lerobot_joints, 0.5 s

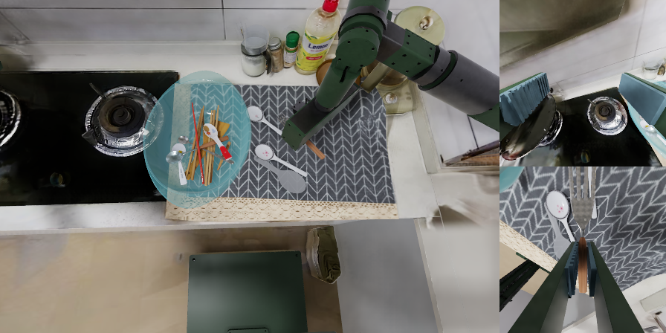R joints 1 77 14 -83 89 104 29, 461 -139 137, 0 0 -100, 65 -76 0, 10. L joints -5 58 -50 -134 -51 125 -47, 458 377 419, 93 2 -36, -10 -95 -31, 86. Camera 226 19 682, 29 -4 -96, -3 -100 3
{"right_j1.pos": 0.9, "right_j2.pos": 77.0, "right_j3.pos": 13.5, "right_j4.pos": -82.6, "right_j5.pos": 89.0, "right_j6.pos": 103.8, "right_j7.pos": 29.2, "right_grip.pos": 12, "left_j1.pos": -5.5, "left_j2.pos": 57.9, "left_j3.pos": -49.9, "left_j4.pos": -134.3, "left_j5.pos": -51.0, "left_j6.pos": 124.7, "left_j7.pos": -47.0, "left_grip.pos": 100}

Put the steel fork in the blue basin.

{"right_j1.pos": 1.0, "right_j2.pos": 83.8, "right_j3.pos": 13.6, "right_j4.pos": -77.9, "right_j5.pos": 88.2, "right_j6.pos": 103.8, "right_j7.pos": 31.1, "right_grip.pos": 0, "left_j1.pos": -5.5, "left_j2.pos": 57.9, "left_j3.pos": -49.9, "left_j4.pos": -134.3, "left_j5.pos": -51.0, "left_j6.pos": 124.7, "left_j7.pos": -47.0, "left_grip.pos": 100}
